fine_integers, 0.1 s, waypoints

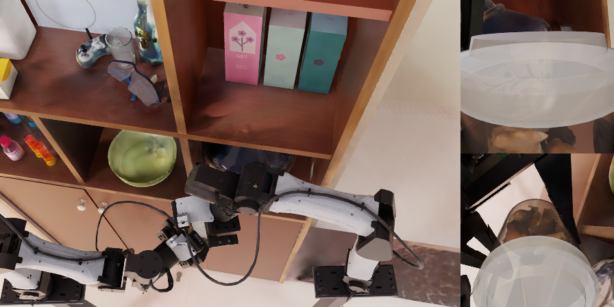R 94 -30 237, 7 38 -92, 97 18 15, 98. L 97 -13 183, 69 -71 -16, -71 -61 -34, 76. Camera -243 -73 1215, 45 -1 -89, -2 -100 0
9426,-2956,23684,-18220,-22602,-5174,9810,9680,-1286,18308,18393,-12025,18228,7550

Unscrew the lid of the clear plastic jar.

9192,-3632,23765,-18256,-22547,-4997,9820,9681,-1287,18304,18394,-12027,18228,3486
